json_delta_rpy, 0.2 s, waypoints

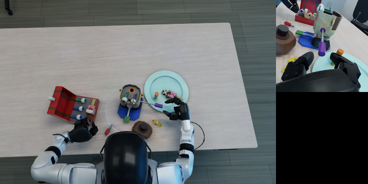R 302 -178 84, 29 91 -29, 93 -21 29, 34, tips -10 62 131, -12 103 130, -47 40 57. L 235 200 66, 80 -12 -58, -15 -99 0, 30, tips 3 65 123, 3 104 129, 45 46 56. Camera 28 -32 1064, 34 -1 -94, -1 -100 1

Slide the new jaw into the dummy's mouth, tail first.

{"right": {"position": {"x": -1.3, "y": -2.0, "z": 2.0}, "rotation": {"roll": 2.0, "pitch": -1.0, "yaw": -0.1}, "grip": 0.32, "thumb": {"thumb_x": -0.1, "thumb_y": -0.7, "thumb_z": 0.1}, "index": {"index_x": -0.1, "index_y": 0.5, "index_z": 0.1}}, "left": {"position": {"x": -0.2, "y": -0.5, "z": 1.3}, "rotation": {"roll": -0.5, "pitch": -0.2, "yaw": 0.2}, "grip": 0.28, "thumb": {"thumb_x": 0.1, "thumb_y": -0.4, "thumb_z": 0.1}, "index": {"index_x": 0.0, "index_y": 0.1, "index_z": 0.0}}}
